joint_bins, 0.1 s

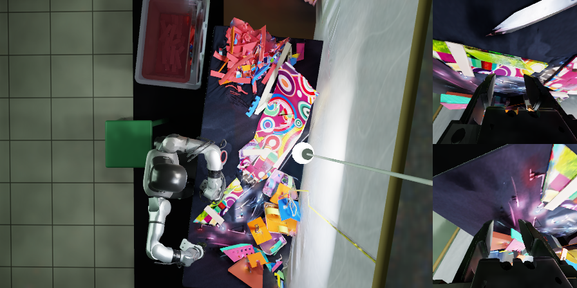R joints -51 -107 62 2 -60 -47 9, 217 -352 94, 25 -7 -97, 27 96 0, 42. L joints -105 16 -96 10 26 -19 -62, 264 -77 69, 30 -12 -95, 39 92 1, 49. Camera 258 211 2006, -3 -2 -100, 99 16 -3

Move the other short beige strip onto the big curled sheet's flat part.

128 128 128 128 128 128 128 132 125 104 127 151 130 122 133 155
